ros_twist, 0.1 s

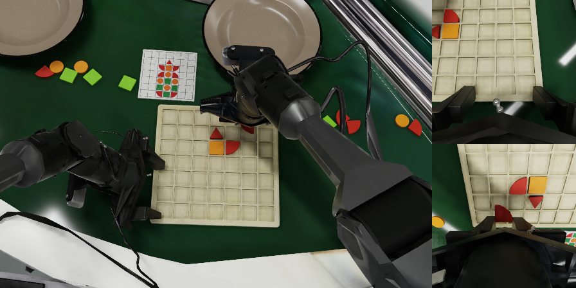R 372 -52 53, 19 0 -98, -9 100 -2, 24. L 229 89 21, 7 -51 -86, -100 -10 -3, 76. Camera -7 -1 865, 37 0 -93, 12 -99 5

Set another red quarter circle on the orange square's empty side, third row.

right_twist: {linear: {x: -0.058, y: 0.129, z: -0.002}, angular: {x: 0.14, y: -0.21, z: 0.02}}
right_gripper: {position: 0.011}
left_twist: {linear: {x: 0.000, y: 0.000, z: 0.006}, angular: {x: 0.00, y: 0.00, z: 0.00}}
left_gripper: {position: 0.076}
